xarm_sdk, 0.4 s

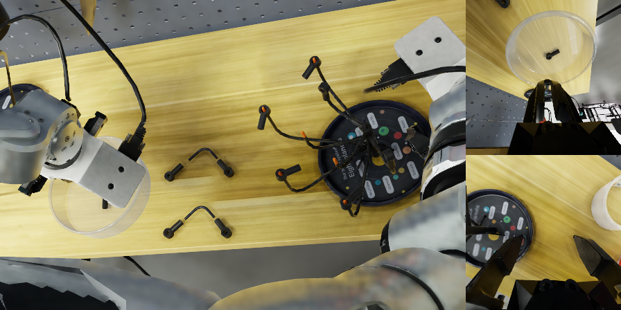R 331 -160 16, 42 25 -87, 60 -80 6, 82. L 244 249 60, 14 38 -92, -93 36 1, 10. Camera -15 -215 697, 37 37 -85, 15 -93 -33
right.set_servo_cartesian([331.1, -159.5, 15.9, 176.2, -29.0, 38.6])
right.set_gripper_position(850)
left.set_servo_cartesian([243.6, 248.5, 60.4, 179.6, 23.6, -111.0])
left.set_gripper_position(100)

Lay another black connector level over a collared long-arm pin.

right.set_servo_cartesian([329.4, -163.3, 14.0, 175.6, -27.9, 38.1])
left.set_servo_cartesian([243.0, 188.9, 76.7, 180.3, 13.3, -101.6])
left.set_gripper_position(29)
